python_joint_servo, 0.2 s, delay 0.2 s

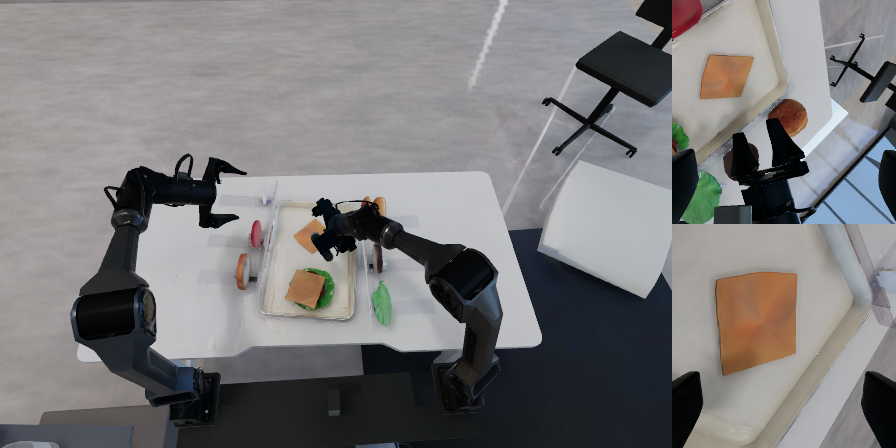R joints 37 111 -76 1 25 -94, 389 -5 107, 44 37 -82, 62 53 58, 87. L joints 7 94 -80 -51 67 -37, 394 202 256, 38 -66 -65, 71 -24 66, 99. Camera -128 -2 959, 53 -3 -85, -4 -100 1
right.servo_j([0.641, 1.933, -1.328, 0.023, 0.435, -1.648])
right.gripper.move(0.087)
left.servo_j([0.123, 1.641, -1.396, -0.887, 1.164, -0.638])
left.gripper.move(0.099)

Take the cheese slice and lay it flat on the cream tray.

right.servo_j([0.641, 1.811, -1.396, 0.018, 0.630, -1.639])
right.gripper.move(0.088)
left.gripper.move(0.100)
